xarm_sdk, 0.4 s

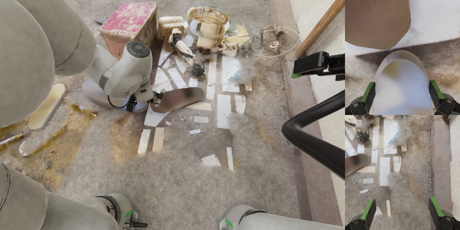R 350 -293 384, 47 0 -88, -2 -100 -1, 90. L 458 227 31, 5 26 -96, -98 21 1, 91. Camera 72 -2 700, 44 7 -90, 8 -100 -4
right.set_servo_cartesian([349.6, -293.1, 384.2, -179.2, -28.1, -1.6])
right.set_gripper_position(845)
left.set_servo_cartesian([457.9, 227.4, 30.7, 179.6, 15.4, -102.4])
left.set_gripper_position(850)

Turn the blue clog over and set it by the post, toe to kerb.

left.set_servo_cartesian([460.9, 238.3, 21.8, 180.1, 15.5, -100.4])
